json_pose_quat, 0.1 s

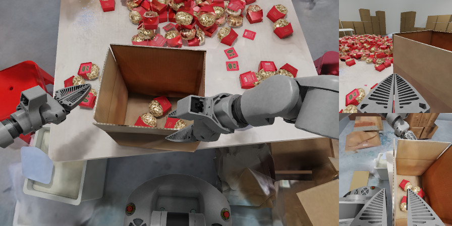R 374 27 333, 10 58 -81, 100 -5 8, 53. L 528 320 250, 71 -58 -40, -63 -77 1, 0. Camera 168 11 979, 36 4 -93, 4 -100 -2
{"right": {"position": [0.374, 0.027, 0.333], "rotation": [0.183, -0.679, -0.666, -0.250], "gripper": 0.053}, "left": {"position": [0.528, 0.320, 0.250], "rotation": [0.188, 0.788, -0.278, 0.516], "gripper": 0.000}}

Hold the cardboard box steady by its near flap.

{"right": {"position": [0.373, 0.026, 0.316], "rotation": [0.185, -0.681, -0.664, -0.248], "gripper": 0.052}, "left": {"position": [0.540, 0.313, 0.270], "rotation": [0.194, 0.781, -0.305, 0.509]}}
